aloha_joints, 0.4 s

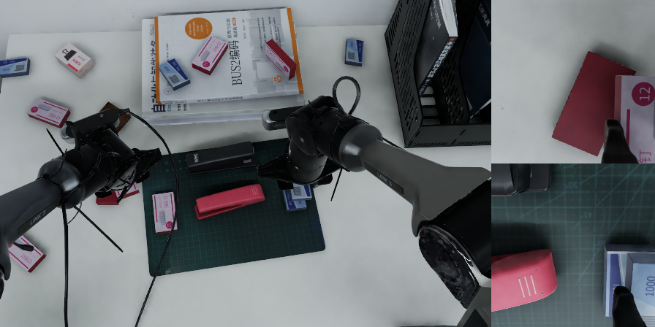R joints 34 108 -66 -1 52 26, 289 -114 53, 0 0 -100, 11 -99 0, 33. L joints -28 100 -53 22 40 -67, 308 185 55, 27 16 -95, 38 -92 -5, 36. Camera -3 -10 854, 38 -2 -93, -3 -100 0
[-0.485, 1.749, -0.929, 0.383, 0.692, -1.168, 0.36, 0.587, 1.883, -1.154, -0.016, 0.913, 0.455, 0.33]

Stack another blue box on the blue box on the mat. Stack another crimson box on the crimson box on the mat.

[-0.642, 1.683, -0.848, 0.409, 0.651, -1.213, 0.30, 0.592, 1.881, -1.166, -0.016, 0.928, 0.467, 0.27]
